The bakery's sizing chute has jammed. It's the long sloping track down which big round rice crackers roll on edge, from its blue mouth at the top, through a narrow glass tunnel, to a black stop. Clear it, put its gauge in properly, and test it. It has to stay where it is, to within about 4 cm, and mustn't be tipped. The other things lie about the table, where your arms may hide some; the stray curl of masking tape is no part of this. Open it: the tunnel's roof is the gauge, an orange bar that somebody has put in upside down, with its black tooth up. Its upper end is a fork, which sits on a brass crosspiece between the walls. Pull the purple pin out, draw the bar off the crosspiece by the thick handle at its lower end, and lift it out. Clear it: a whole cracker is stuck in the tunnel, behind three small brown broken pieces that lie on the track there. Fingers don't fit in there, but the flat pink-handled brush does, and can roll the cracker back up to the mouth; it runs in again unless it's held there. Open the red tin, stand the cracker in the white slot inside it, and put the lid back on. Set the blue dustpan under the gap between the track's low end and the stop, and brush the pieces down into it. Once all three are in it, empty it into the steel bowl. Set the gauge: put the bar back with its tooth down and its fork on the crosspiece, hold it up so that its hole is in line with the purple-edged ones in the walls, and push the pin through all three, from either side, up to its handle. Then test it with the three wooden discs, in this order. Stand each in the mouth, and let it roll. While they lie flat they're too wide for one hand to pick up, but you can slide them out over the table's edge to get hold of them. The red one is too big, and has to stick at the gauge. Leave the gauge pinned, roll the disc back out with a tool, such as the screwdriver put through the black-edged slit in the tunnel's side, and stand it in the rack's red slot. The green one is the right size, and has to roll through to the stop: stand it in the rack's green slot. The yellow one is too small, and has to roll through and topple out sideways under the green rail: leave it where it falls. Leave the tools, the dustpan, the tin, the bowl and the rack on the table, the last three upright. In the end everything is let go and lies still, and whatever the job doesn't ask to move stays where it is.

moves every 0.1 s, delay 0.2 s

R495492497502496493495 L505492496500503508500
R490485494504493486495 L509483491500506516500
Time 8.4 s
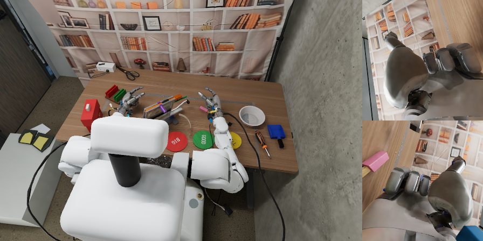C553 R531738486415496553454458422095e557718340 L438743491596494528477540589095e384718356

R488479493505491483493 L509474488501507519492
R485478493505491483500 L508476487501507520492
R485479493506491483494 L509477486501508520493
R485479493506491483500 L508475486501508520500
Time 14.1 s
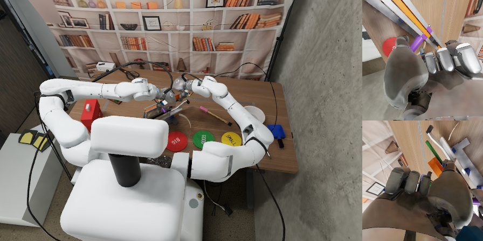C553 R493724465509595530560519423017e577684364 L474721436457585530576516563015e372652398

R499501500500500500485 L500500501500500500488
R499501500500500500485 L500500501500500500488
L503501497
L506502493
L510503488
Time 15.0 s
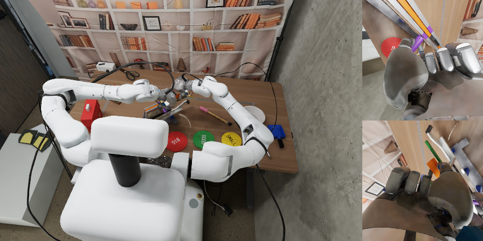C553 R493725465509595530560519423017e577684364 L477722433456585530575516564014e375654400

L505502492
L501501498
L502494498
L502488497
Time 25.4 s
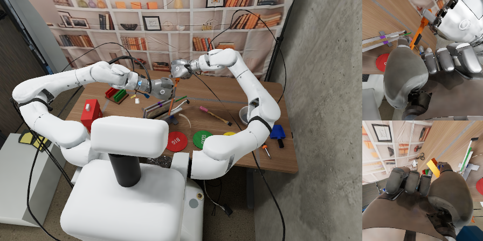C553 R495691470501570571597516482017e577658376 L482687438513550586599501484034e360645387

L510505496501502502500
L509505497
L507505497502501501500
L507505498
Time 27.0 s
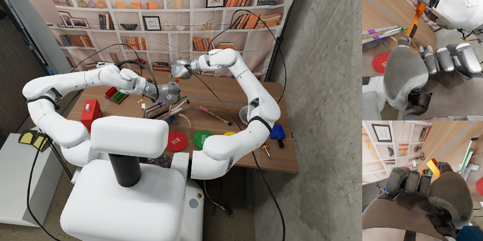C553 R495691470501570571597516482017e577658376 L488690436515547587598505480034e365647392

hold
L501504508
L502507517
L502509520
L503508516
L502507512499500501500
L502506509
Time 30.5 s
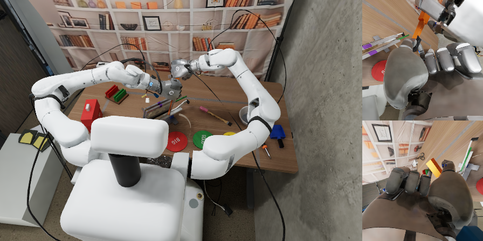C553 R494690468501571571597517482041e578657375 L490696449515548587598506480004e369649395

R500476479
R500486488
R501494497
R501499501
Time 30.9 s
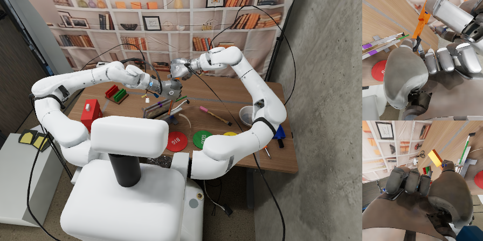C553 R494682461501571571597517483041e581655372 L490696449515548587598506480004e369649395

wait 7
R509500503502507502500
R517499507503515504500
R521500507504519505500
R518499506504518506500
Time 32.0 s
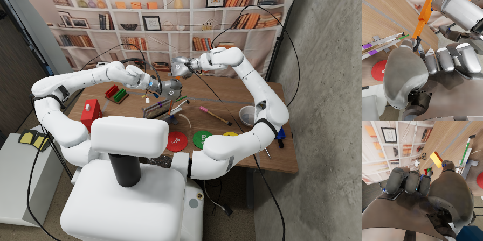C553 R499681463507569572594520472041e584656368 L490696449515548587598506480004e369649395

R518500505504517506500
R519500505504517506500
R519502503504517506500 L493500511494498500498
R520502503504517506500 L486499523489496500498
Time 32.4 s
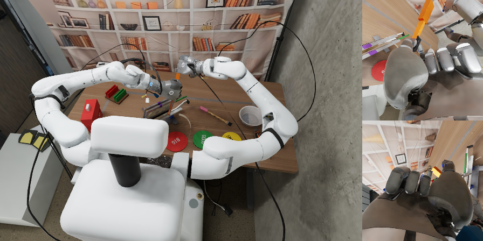C553 R507680467521565573582529450041e589659358 L490696449515548587598506480004e369649396

R519503502504516506500 L481497536488494500498
R518504502504514506500 L482497536487493500498
R514504500503511504500e502513489 L485499530489494500498
R514505500502511504500e501514490 L486502529490493499498
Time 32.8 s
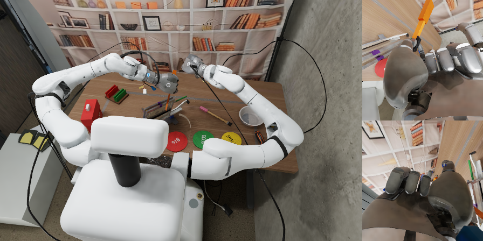C553 R516680469532563571565540435041e592662350 L483697459509563578599503486004e371647397

R515503501503511506500 L485508529490492499498
R516504500503511505500 L485510529491492500498
R518506499503511505500 L486513527491491499498
R517506499504511506500 L486516527492490499498
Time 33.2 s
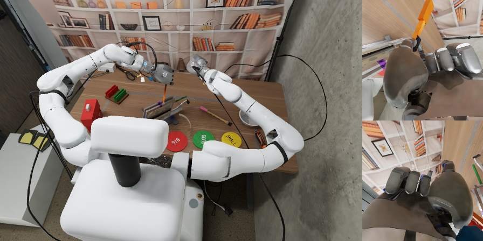C553 R523681470539563567551546427041e593666346 L476699470502572569600501496004e376646400

R518507499503511506500e499516491 L485519526492489499498
R518509497502510506500e498518492 L486522524493489499498
R519508498503511506500 L486524525495488499498
R521508498504511506500 L486525525495488499498
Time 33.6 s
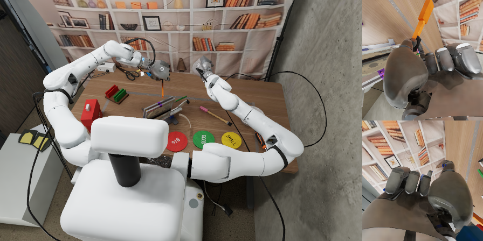C553 R530683470544563564535553423041e593670343 L471705480495579561599499511004e379647402

R519510496503510507500 L486527523496487499498
R521511496503511507500 L486527524497487499498
R522511496503511506500e496518493 L487528521497487499498
R521514494503510507500e495519491 L487530521499487500498
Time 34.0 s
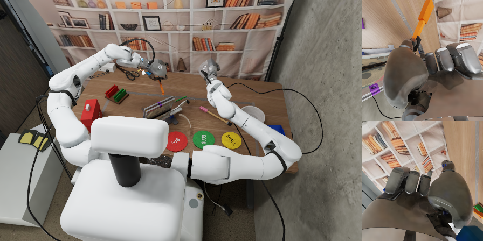C553 R540685470549563560518560422041e592675339 L465714491486582556596498528004e382651403

R524514494503511508500 L488531520500488500498
R526513494503511507500 L487532519500488500498
R515510496501506504500 L492522511499492500498
R516511495501506505500 L493523509500493500498e503518499
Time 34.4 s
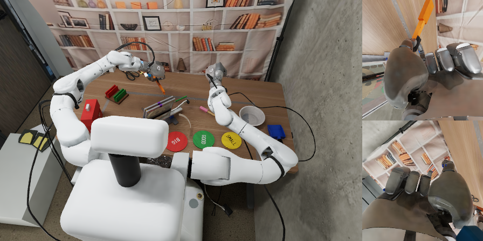C553 R549689468551565556500565424041e591681336 L459724500476582552589497545004e383657404

R522511493503508507500e496515490 L493526514502491500498e504521498
R526515492503510508500e494518489 L489534517502488500498
R517511494501507505500 L494526508500493500498
R518510494502507505500 L495525508501493500498
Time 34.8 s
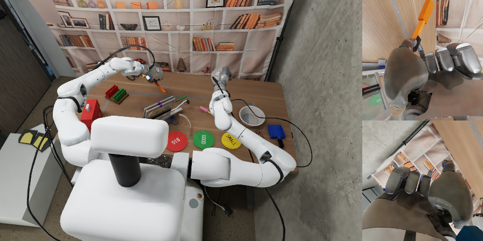C553 R556694466551568553487567427041e590685334 L455733506470581551582495556004e384663403

R523512491503508507500 L493527514503491500498
R529519489502509508500 L490536514503490501498
R519512493501506505500 L494527506502494501498
R519512492502506505500e496510490 L496527506502494501498
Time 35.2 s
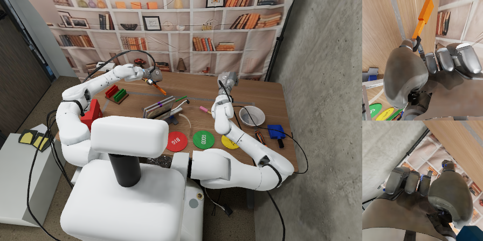C553 R565699463550571549473567431041e588689330 L452742512464578550575493566004e387669403

R524514489503508507500e495511487 L494529513503491501498
R531520485502510508500 L491536514503490501498
R520512491501506505500 L497527505501495501498
R519512491501506505500 L499524503501496500498
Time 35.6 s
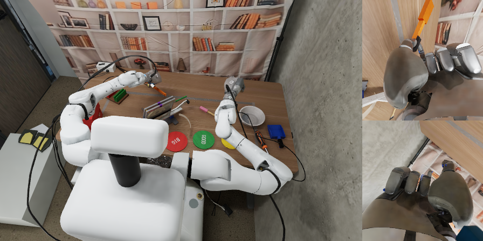C553 R574704459549574546460566436041e587692326 L448752517457576549567490574004e391675403

R524514488503507507500 L498523507503495500498
R530520484502509509500 L496529507502494501498
R521513488501506505500 L499523502500497501498
R520511489501506505500 L503518499
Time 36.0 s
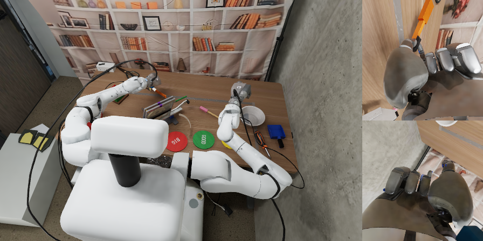C553 R583710454545578543448563442041e586694322 L446761520453574548561488578004e397680402

R524514486502507507500e490515483 L502517500
R529519483502508508500e487518479 L501521500
R521513488501505505500 L501515499
R521511488500506505500 L502511498
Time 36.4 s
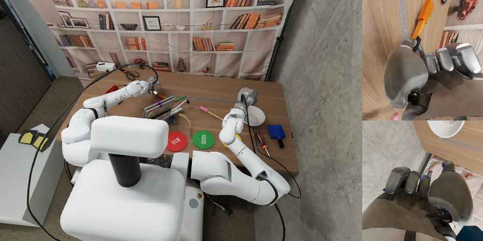C553 R591716450541581541437558448041e584698317 L446767521453574548561488578004e403683402

R523513486501507507500 L502510499
R528519482501508508500e487514483 L500512499
R520512487501505505500e490511487 L501509498
R520512487500505505500 L502505498
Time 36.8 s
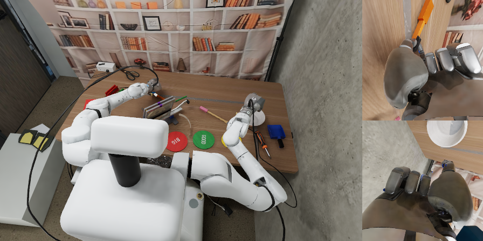C553 R599722444537585539428552455041e580702311 L446771521453574548561488578004e406685402

R524513485501507507500 L502502499
R529518481500508508500 L501502499
R520511487500505505500 L501501499
R520510487501505504500 L501501499500500500515
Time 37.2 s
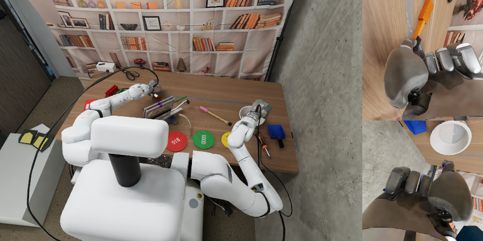C553 R608729439531588536419544461041e577706307 L447772521453574548561488578004e408685402

R523514485501507507500 L501501499500500500515
R528520480499509508500 L499502499500500500510
R520510487500505505500 L498502499
R519511486500505505500 L499502499500500500518
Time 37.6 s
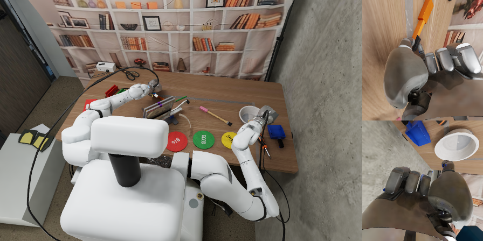C553 R616735433526591533412537469041e574708304 L447772520453574548561488578014e408685402

R523515483500507507500 L500501499500500500518
R528519479499509508500 L500501499500500500509
R519511486500506505500
R519511486500506505500 L498502500
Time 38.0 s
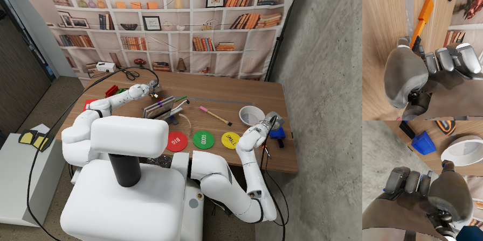C553 R624741427519593531407527476041e572709302 L447772520453574548561488578030e408685402

R522515483499507507500 L499502500
R528518479499509509500
R520510486500506505500 L501501498
R519509487500506505500 L503494496
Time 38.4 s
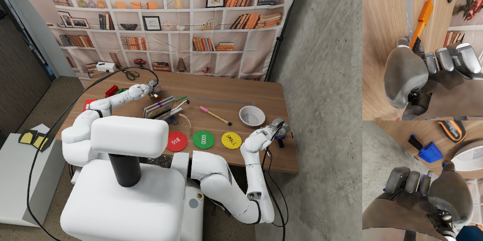C553 R632747421513595528403517485041e570711302 L447772521453574548561488578030e407685402

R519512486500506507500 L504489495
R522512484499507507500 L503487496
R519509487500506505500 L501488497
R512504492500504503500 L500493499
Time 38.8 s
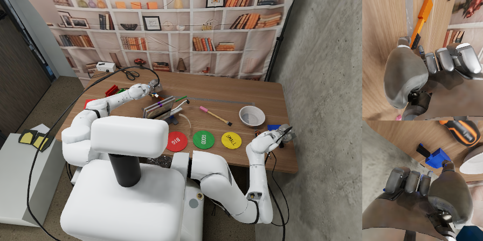C553 R638753415506596527401508493041e570711302 L449769519453574548561488578030e403685401

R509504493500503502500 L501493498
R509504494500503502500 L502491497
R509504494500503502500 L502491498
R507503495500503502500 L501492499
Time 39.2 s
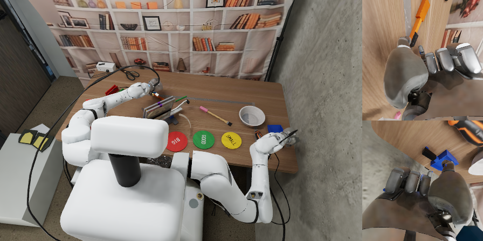C553 R642755412504596526400505498041e570711303 L449766517453574548561488578030e400684401

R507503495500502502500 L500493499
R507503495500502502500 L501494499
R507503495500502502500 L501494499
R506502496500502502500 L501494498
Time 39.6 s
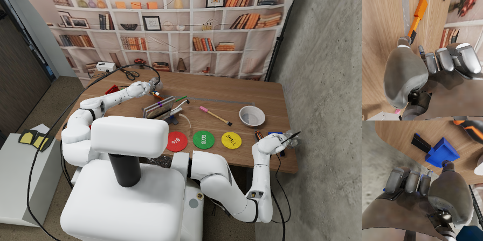C553 R645757411502597526400502501041e570711303 L450763517453574548561488578030e398683401

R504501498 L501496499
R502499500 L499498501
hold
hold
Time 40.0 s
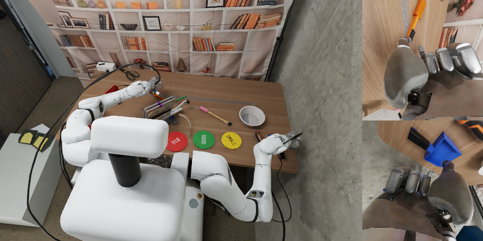C553 R646758410500597526400500502041e570711304 L451762516453574548561488578030e397682401

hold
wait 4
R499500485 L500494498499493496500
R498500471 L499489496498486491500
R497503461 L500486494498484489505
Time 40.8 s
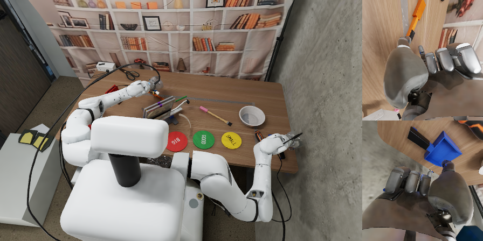C553 R646757409500597526400500502041e569711301 L450761517452575546558487581030e396683401

R497502461500499500500 L498489493498484489505
R499501475 L499495494498490493500
R501505484 L498494494498490493500
R499510489 L495490493498487490500
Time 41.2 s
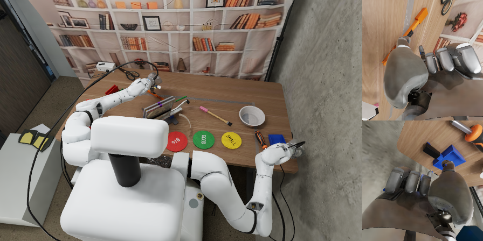C553 R645758395500597526400499502041e565711292 L450755515455582535538482591034e394685399

R499522494 L493486493498485487505
R500528501 L491487492498485486505
R498531506 L488487491497486485505
R498531508 L487487489497487485500
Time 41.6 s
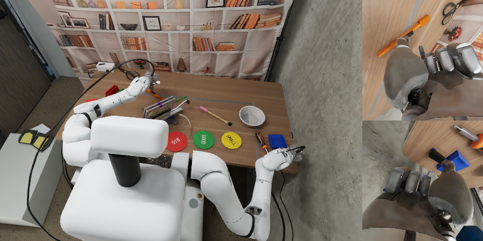C553 R645764393501597526400500502041e563712290 L447750513464590524516480597038e391687397

R499520505 L481486489498487485505
R498508502 L480486488498488484500
R499501500500499499479 L475486486497489483505
R499500500500499499479 L471485486497490483500
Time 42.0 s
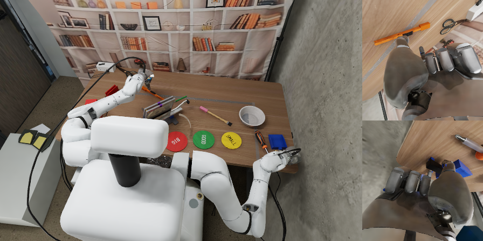C553 R645772395500597526400499502041e561714292 L442743509482597516494482598042e384689392

R499501500500500500470 L466486485497491484506
R499501499500500500481 L464488484498493485505
R499502499500500500484 L471492487498495489500
R499501500500500500484 L470495486498496491505
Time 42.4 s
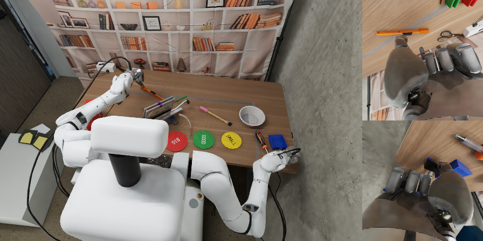C553 R645772395500597526400500501018e561714292 L432735504504599512479489597048e373690385

R499501500500500500484 L470493484498497489500
L463491483498497489500
L472497488499498494500
L473499487499499495500
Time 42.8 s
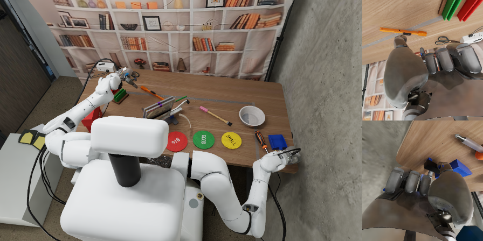C553 R645772395500597526400500501018e561714292 L421731499520597510474495596052e364689376

L473498483498500493500
L462494483499499492500
L471498487499499495500
R500497500 L470502485498500497505
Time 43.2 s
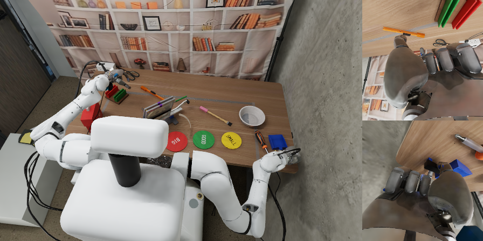C553 R645772395500597526400500501018e561714292 L412727494531595510473499596052e356685367

R500493500 L470501481498501495505
R500490500 L461498481499500495500
R502490499 L470503486e492497481
R503489499 L471506484498501499500e495501482
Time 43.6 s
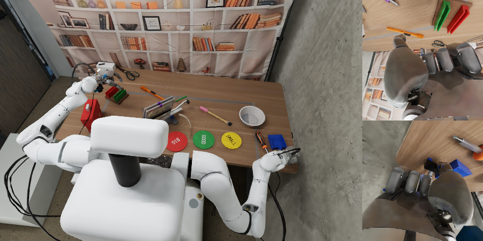C553 R644771395499597526400499501018e561714292 L401724488539592509475501597056e351681359

R503488499 L472504480498503496500
R504486500 L464503479498502496500
R504489500 L472506485
R503493500 L474507483498501500500e499509485
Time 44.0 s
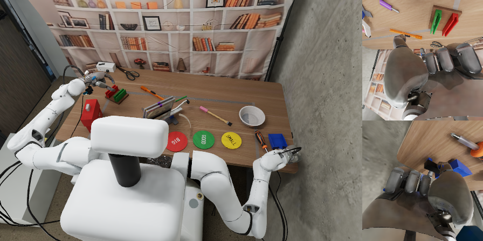C553 R644768395499597526400499501018e562714291 L391723482543590507478503598056e348679352

R502496499 L472504479499503499500e500513484
R503496500 L465502479500502497500
R503497500 L475506484
R503497500 L476506484499502500500
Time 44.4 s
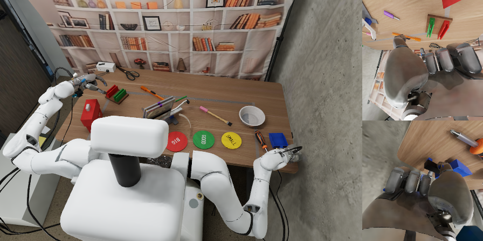C553 R644767395500597526400499501018e562713291 L380722475545589506482503598056e347680346

R503497499 L474503480500504500500e501508492
R503497500 L465502479500503500500e501509492
R503497500 L476503486
R502497500 L476503486500501500500
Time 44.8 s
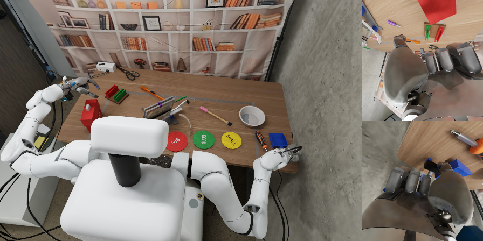C553 R644767395500597526400499501018e562713291 L370722468545589503487503599056e346681343

R502497500 L476503482501503501500
R502497500 L473503483501502501500
R502497500 L479504485500502501500
R502497500 L487503491
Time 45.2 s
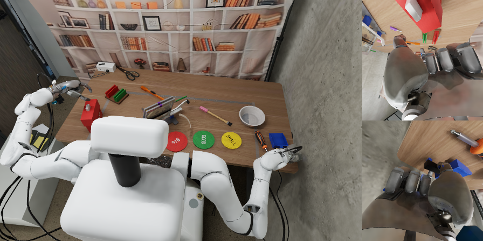C553 R644767395500597526400499501018e562713291 L361723462544590503490501600056e346682341

R502497500 L489502493500501501500
R502498500 L490501493
R502499499 L490500494500501501500
R501500499 L492500495
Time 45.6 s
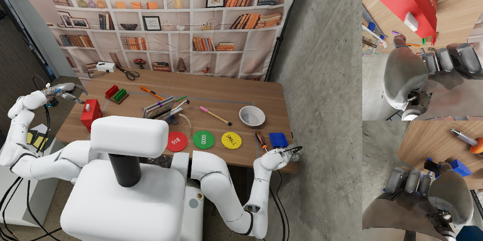C553 R644766395500597526400500501018e562713291 L356723459544590503492501600056e346682341

L493500495e502505501
L493500495500501501500e502505501
L494500496
L493500497
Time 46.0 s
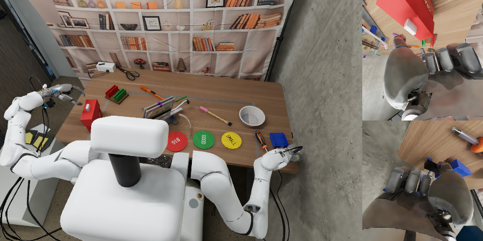C553 R645766395500597526400500501018e563713291 L354723456543590502494501600056e346682341

L496501497
hold
hold
hold
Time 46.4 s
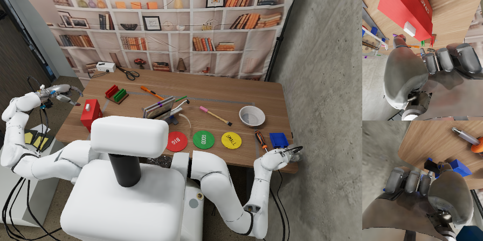C553 R645766395500597526400500501018e563713291 L352723456542591503494500600056e346683341

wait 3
R489493507500497500490 L506509499
R478486514500494500490 L512517497
R471481519500492500490 L513522496
R470482518500492500490 L511522497500499500500
